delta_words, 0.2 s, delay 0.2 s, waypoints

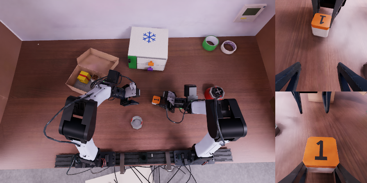R 121 860 271, -88 42 21, 22 -1 98, 40. L -4 834 281, 80 60 -3, -2 -4 -100, 57. Camera 894, 0 93 36, 100 0 0

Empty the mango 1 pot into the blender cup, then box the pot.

R left 45 down 14 away 4 ccw 9 tipleft 1 close 19 L right 7 up 7 tipaway 2 cw 3 tipright 2 open 1
